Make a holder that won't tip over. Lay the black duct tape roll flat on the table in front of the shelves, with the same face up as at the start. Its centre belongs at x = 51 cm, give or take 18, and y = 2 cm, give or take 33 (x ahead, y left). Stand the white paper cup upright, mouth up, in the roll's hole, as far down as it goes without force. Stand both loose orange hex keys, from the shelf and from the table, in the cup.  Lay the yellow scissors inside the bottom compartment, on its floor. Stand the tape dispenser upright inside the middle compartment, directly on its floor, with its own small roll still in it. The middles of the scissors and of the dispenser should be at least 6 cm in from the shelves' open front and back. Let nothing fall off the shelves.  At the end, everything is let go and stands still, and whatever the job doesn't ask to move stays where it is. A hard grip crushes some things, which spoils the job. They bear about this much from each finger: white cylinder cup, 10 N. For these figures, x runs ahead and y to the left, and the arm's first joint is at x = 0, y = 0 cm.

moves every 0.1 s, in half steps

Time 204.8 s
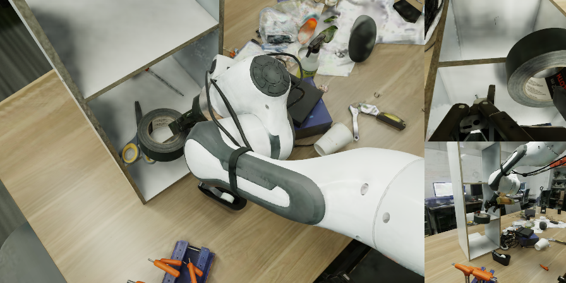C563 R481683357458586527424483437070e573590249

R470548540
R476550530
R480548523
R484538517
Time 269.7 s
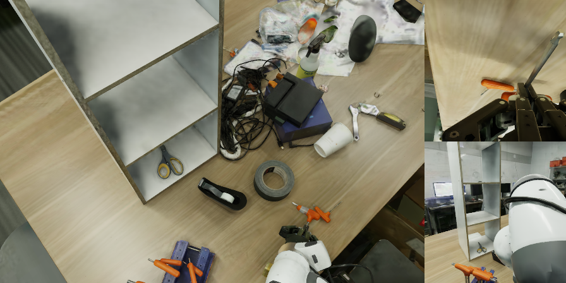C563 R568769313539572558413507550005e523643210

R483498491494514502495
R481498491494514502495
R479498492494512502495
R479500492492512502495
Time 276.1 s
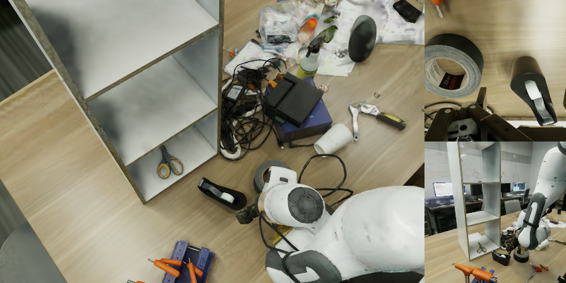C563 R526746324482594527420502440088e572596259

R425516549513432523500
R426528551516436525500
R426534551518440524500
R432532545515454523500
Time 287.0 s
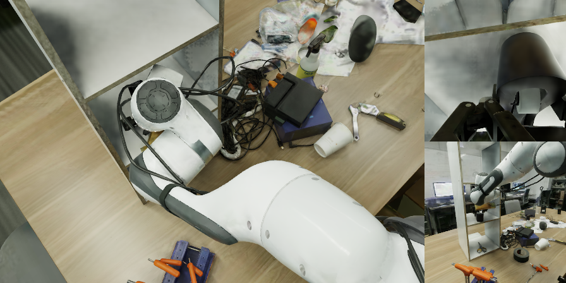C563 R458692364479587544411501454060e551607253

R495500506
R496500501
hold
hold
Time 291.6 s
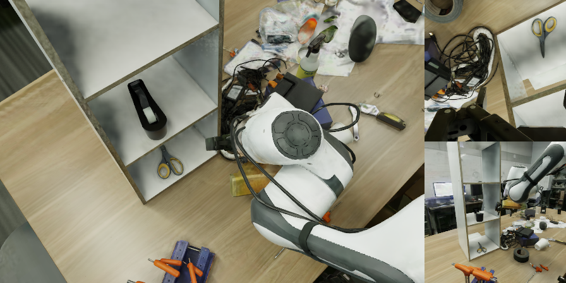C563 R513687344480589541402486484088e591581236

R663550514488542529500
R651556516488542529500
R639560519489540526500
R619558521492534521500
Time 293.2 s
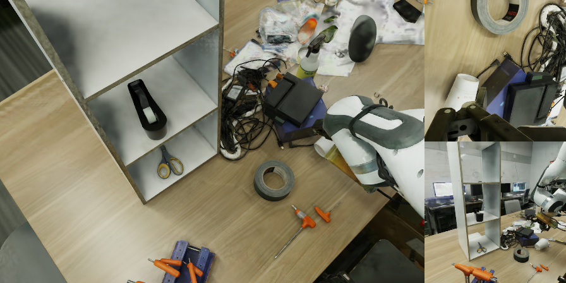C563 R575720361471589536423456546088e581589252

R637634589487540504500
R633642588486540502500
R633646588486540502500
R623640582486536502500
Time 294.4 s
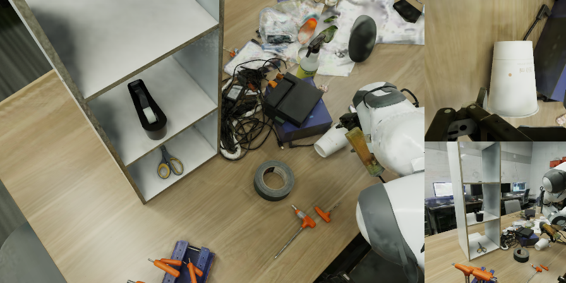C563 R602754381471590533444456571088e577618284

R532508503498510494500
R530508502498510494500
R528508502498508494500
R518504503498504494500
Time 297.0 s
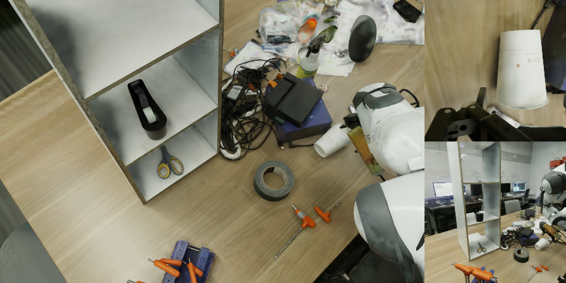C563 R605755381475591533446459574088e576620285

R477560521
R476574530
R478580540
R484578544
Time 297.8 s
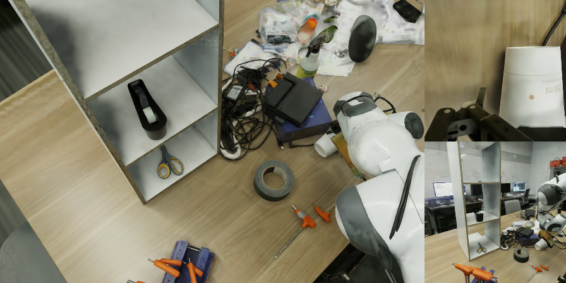C563 R600771385476592530445462574088e574632290

R514524506478502511500
R517520495470502513500
R523516487464502513500
R523516485460502512500
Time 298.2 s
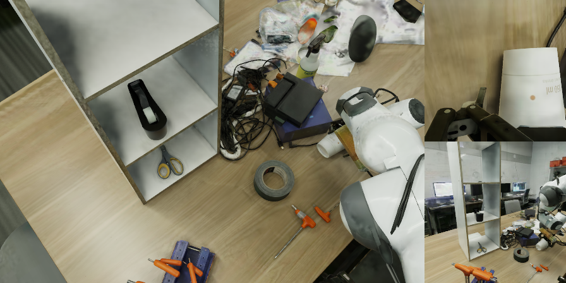C563 R602770383472595517447470579088e577634292

R523516485456502513500
R519516488456502513500
R517512495456502513500
R516510497458502513500
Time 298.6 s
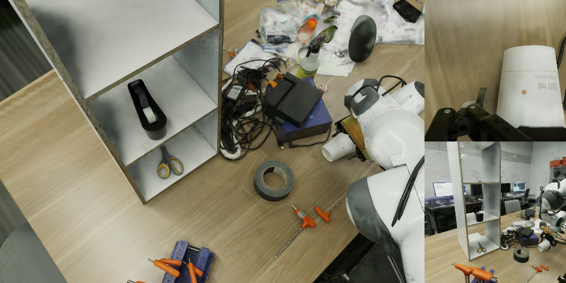C563 R604770380468595497449486585088e581638295

R513510500462500511500
R511510501465500510500
R507512504473500508500
R506512505479498506500
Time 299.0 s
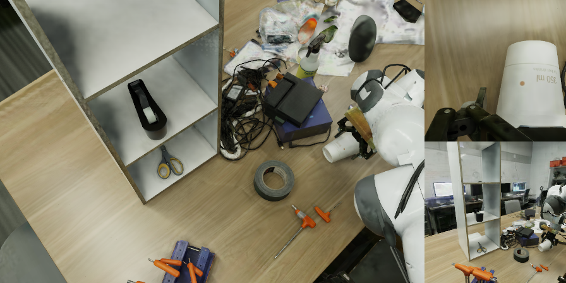C563 R606770379465592483450497587088e587644298

R501510504487498506500
R497508505491498505500
R497506503493498504500
R497504503493498504500
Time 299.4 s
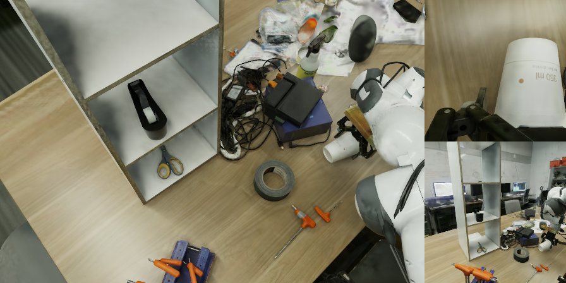C563 R606771379465592480450500587088e588646298

R499504502495498506500
R499504504
R501502504
R499500504
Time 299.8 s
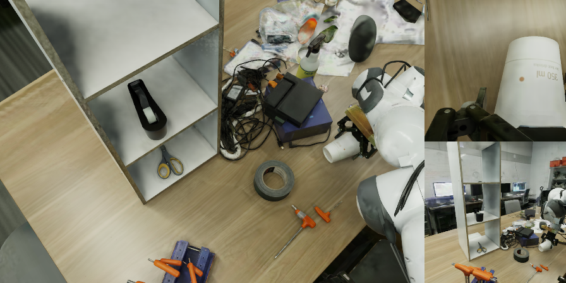C563 R607771379464591478450501586088e590648299

R495500504
R495498504
R494498502
R496500499
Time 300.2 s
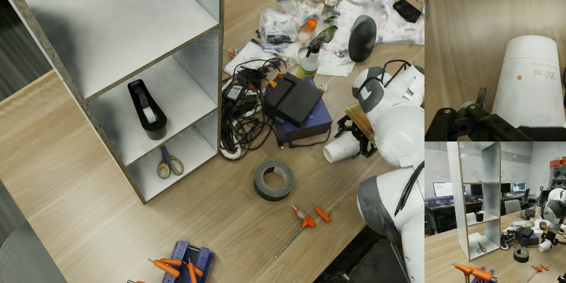C563 R607771379464590478449501586088e590649299

R496500499
R496500499
R496500499
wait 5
R500498500500506500500
R502498501500510500500
R505496503500514500500
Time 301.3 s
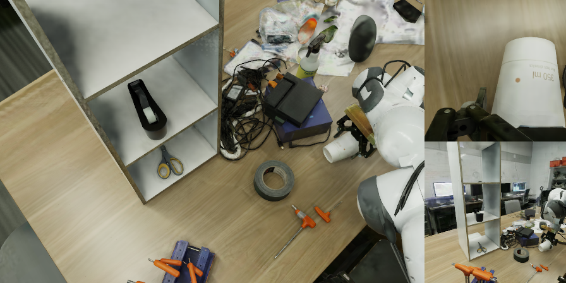C563 R606771379463590478451501587088e590649299

R508494506502516499500
R508492506502514499500
R510492505502512499500
R508492506502508499500
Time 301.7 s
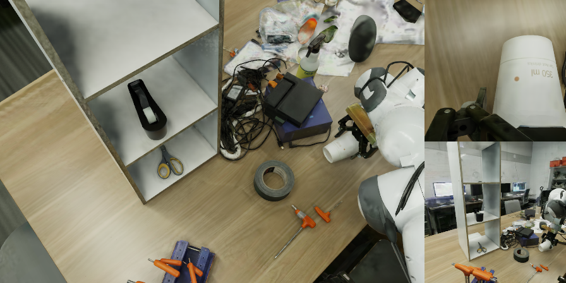C563 R607772380461590480456501590088e591649299

R506492505503506497500
R506492505
R503492503
R501492502
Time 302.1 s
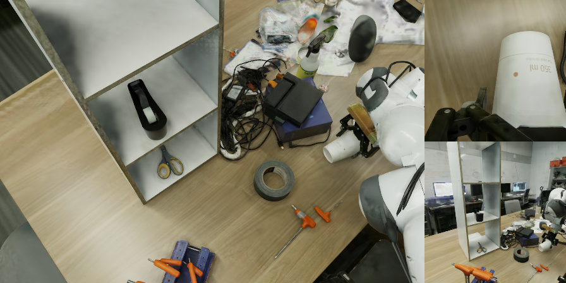C563 R608771380461590481458501591088e591648299

R498496501
R498498499
R498502499
hold
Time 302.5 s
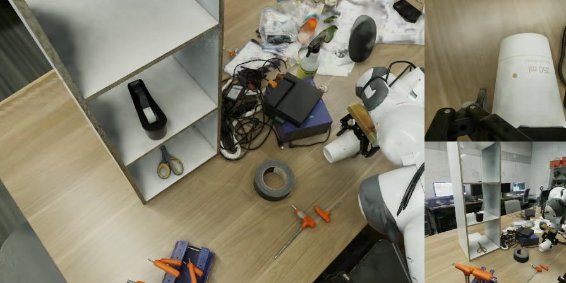C563 R607770380462591482458500591088e590647299

hold
hold
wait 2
R502500501500500500493
R502500501500500500493
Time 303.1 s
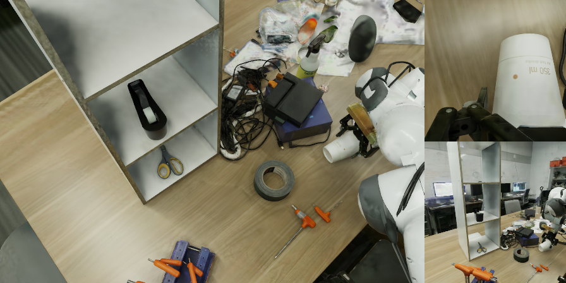C563 R607771380462591482459500591084e590647299

R502500501498500501495
hold
hold
hold
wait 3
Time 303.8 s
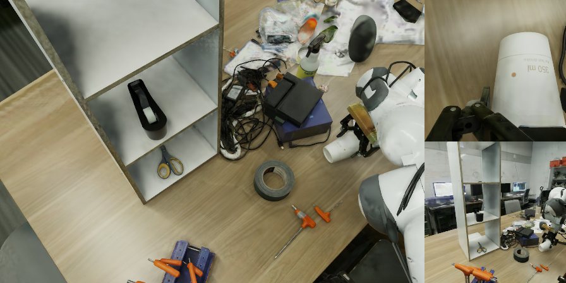C563 R608770380462591482459500591081e590647299

hold
R502502499
R505502503
R509508503
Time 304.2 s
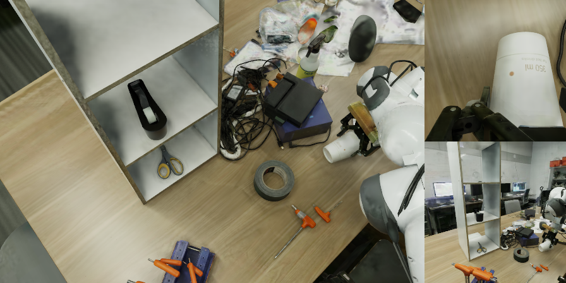C563 R608770381461590483459500591081e591647299

R511514503
R511514501
R506514498
R504510499
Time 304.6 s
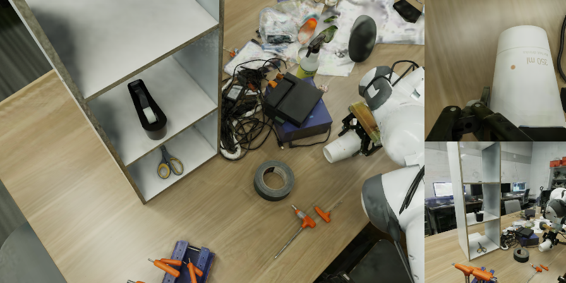C563 R609771382461590483459500591081e592648299

R501508498
R499506498
R501506498
R501506498
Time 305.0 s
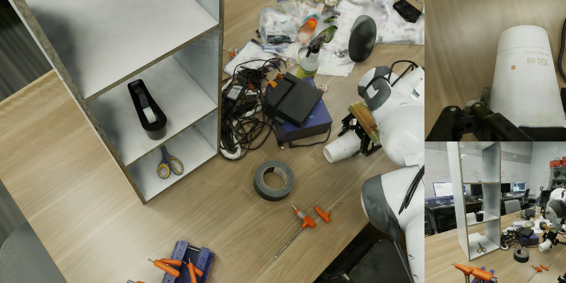C563 R609771381461590482459501591081e592649299

R501504498
hold
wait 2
R504504501
R507508502
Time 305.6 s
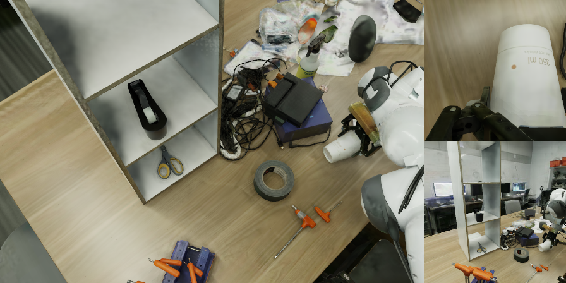C563 R609772381461590481458501591081e593649300

R509512503
R512514505
R510514505
R507514504
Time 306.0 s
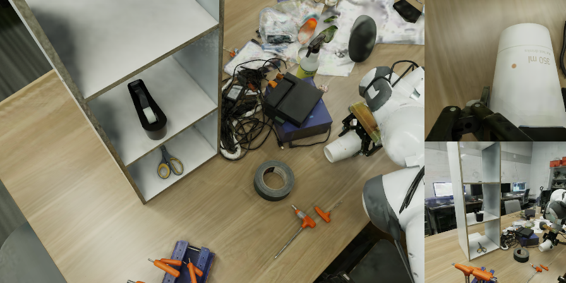C563 R610772382461590481459501591082e594650300

R507512502
R505512503
R505512503
R504510501
R504510501
R504510501
R504484501507490502500
R504458501511480507500
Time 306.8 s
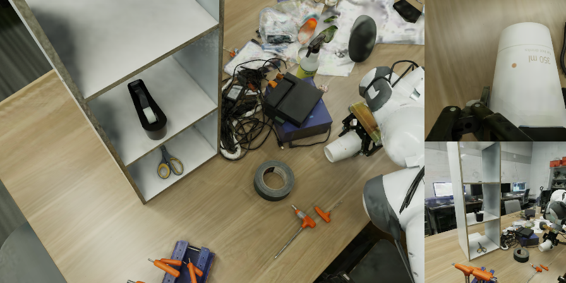C563 R610772382461590481457501590082e594650300

R500416500519464515500
R491376498525450522500
R474356489529440529500
R457352475531436535500
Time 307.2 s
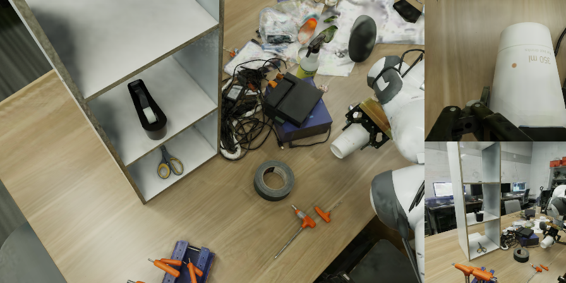C563 R611760384460590481437488577082e596644299

R440372461534432536500
R429394452536432537500
R421416444536432537500
R415430438538432537500
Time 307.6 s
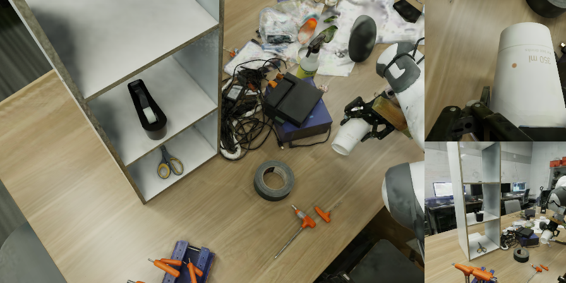C563 R604747382452586481419465547082e596633296

R412442435540432536500
R409450433542432536500
R409458431544434535500
R407464434546434534500
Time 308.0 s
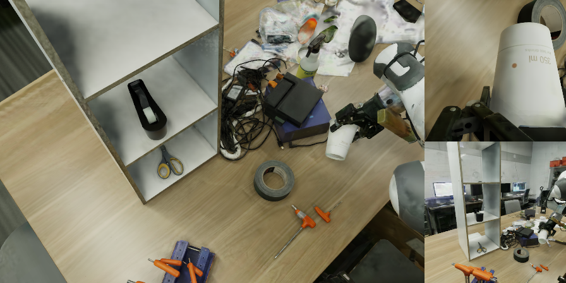C563 R593743376445581479417445510082e595626293

R407470434550436533500
R408472438551438533500
R406472438554440534500
R407472440554442534500
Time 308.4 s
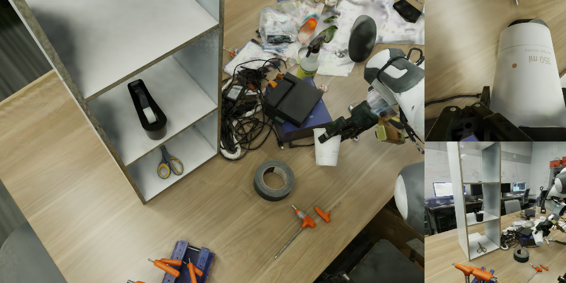C563 R581741369439576478430435470082e594621290

R407472440556446535500
R410472441556448535500
R411474441559448537500
R413476440559448537500
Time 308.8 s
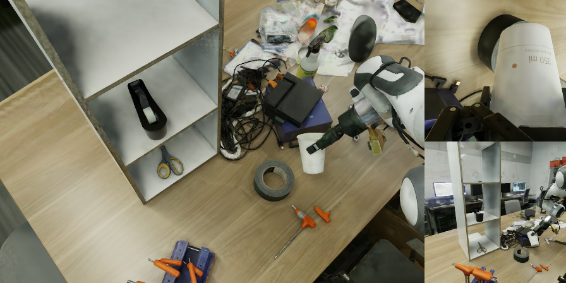C563 R568740364433571478455437436082e593617288

R416480442561450536500
R416482442561452536500
R418486443562452534500
R420490442564454533500
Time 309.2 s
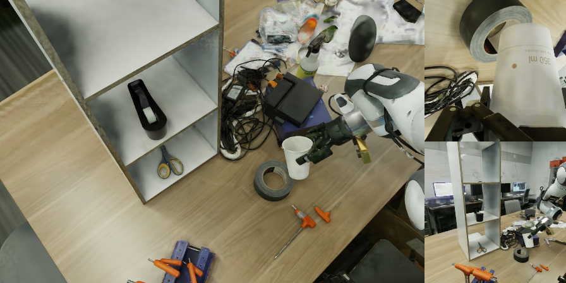C563 R557740358427565478486454413082e593615287

R425496445564456533500
R430502446564456533500
R441512451562460532500
R451522456559466528500
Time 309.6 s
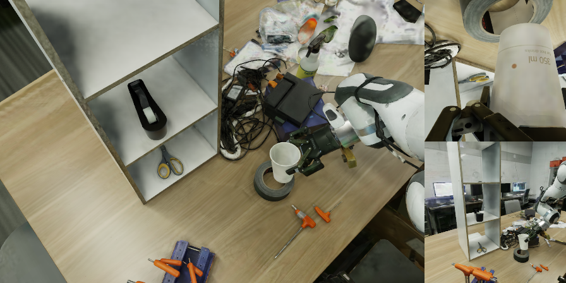C563 R547741353422558478513481403082e593615286

R467530466547474524500
R477538473537480518500
R486530481524488512500
R490520486516496506500
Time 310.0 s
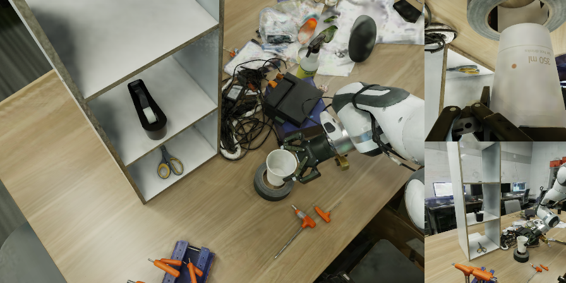C563 R545746350419555478525497403082e594617288

R489508493511500503500
R488502493509500502500
R488500493509500502500
R489500491507500502500
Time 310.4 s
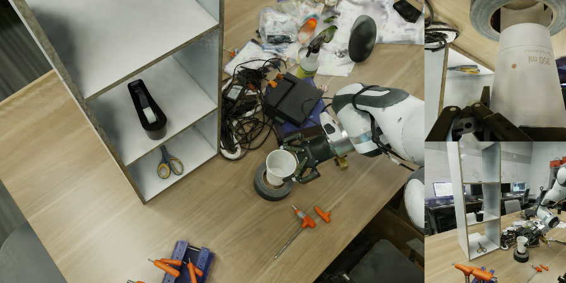C563 R544746351419555479525500403082e594618288

R491500490
R494502487
R498500488
R499498490
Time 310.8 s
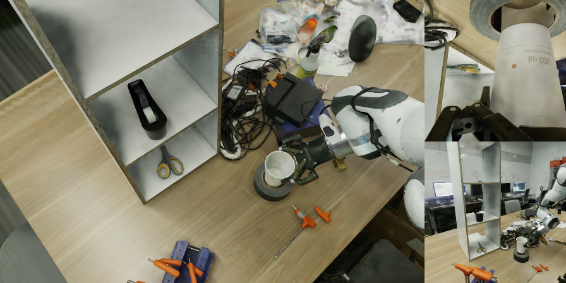C563 R543747350418554480525502403082e594617288

R500494494
R499492498
R500492500
R502494499
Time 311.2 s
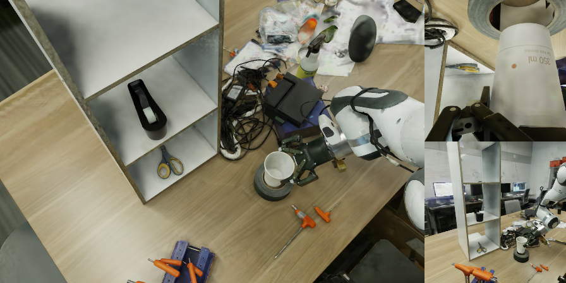C563 R543746350419555480525502403082e594617288

hold
hold
R504504499
hold
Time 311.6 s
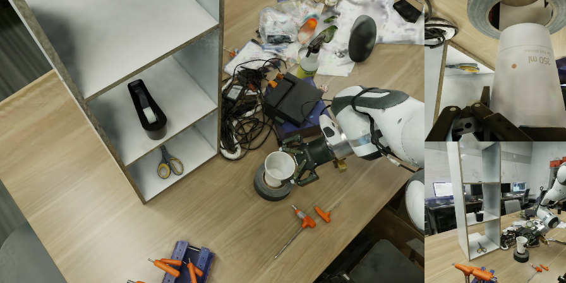C563 R543746349419555480525502403082e594616287

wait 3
R502510508
R505516515
R505526515
R502534514
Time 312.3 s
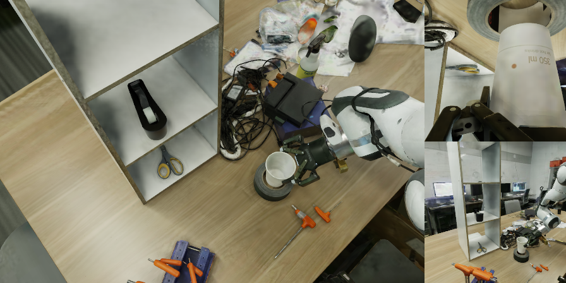C563 R544747349419555480525502403082e594617288

R500542515
R500546515
R498556515
R498564515
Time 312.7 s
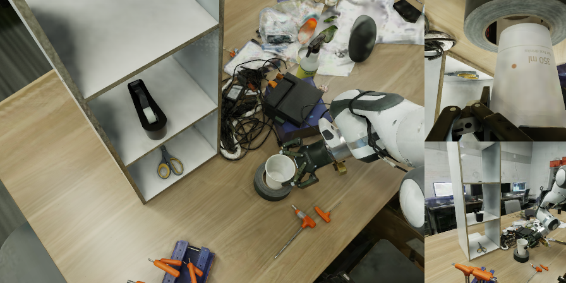C563 R544751349419556480524501403081e594620290

R496564516e517554530
R496564514e521552529
R494552514
R496542516
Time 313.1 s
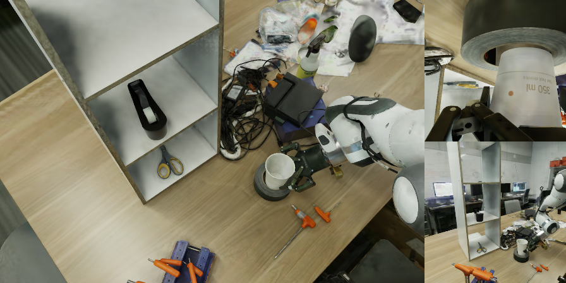C563 R544759349420556480524500403081e594624292

R499528517
R499518517
R498512515
R498510513
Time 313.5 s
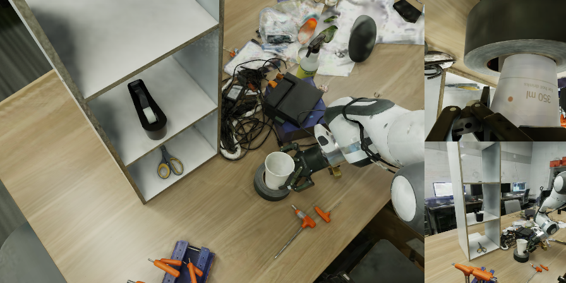C563 R544761350419556481524501403081e595627293

R500510508
R501508504
R502506501
hold
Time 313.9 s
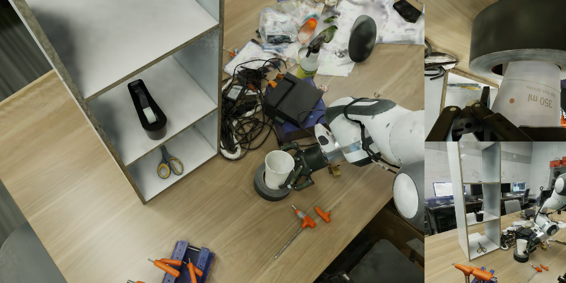C563 R544762351419555481525502403081e596629294

hold
R497496497
R499496496
R499498496
R501498496
R501498498
R501498498
R501498498
R501498496
R501498498
R501498496
R501498496
R501498498
R501498496
R501498496
R501498498
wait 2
R500496500
R499484498
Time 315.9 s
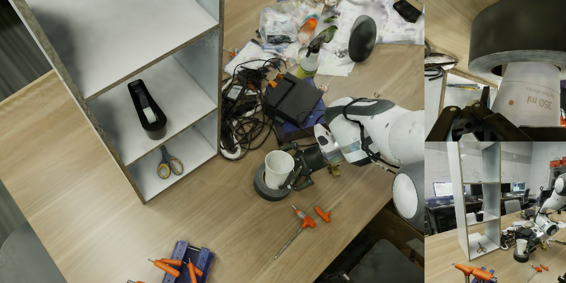C563 R544762351419555480525502403081e596628294

R499472496
R500462494
R500456494
R502454491
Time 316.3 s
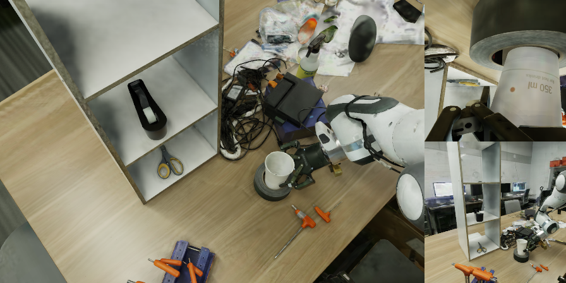C563 R544758351419555481525503403081e596625293

R501456489
R501460489e516466483
R500462492e518470484
R498464494
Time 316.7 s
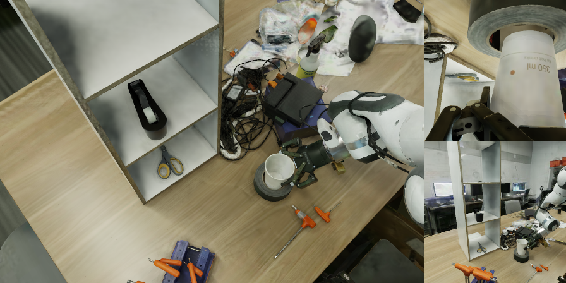C563 R544753350420556480526503403081e596621290

R499466498
R500476500
R500484500
R498490501
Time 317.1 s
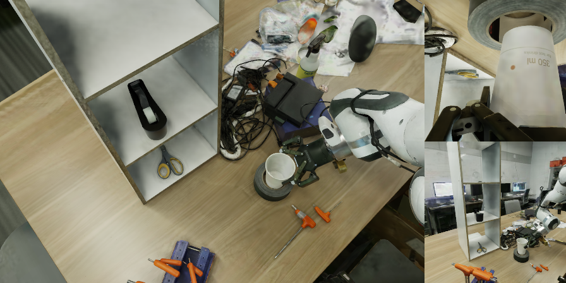C563 R544750350420556480526502403081e597618289

R498494501
R498494501
R499494502
R501496504
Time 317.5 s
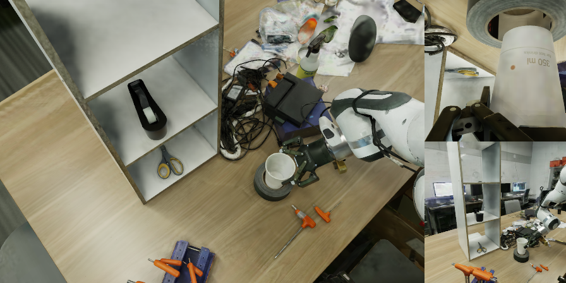C563 R544749350419555480525502403081e598618289

hold
hold
hold
hold
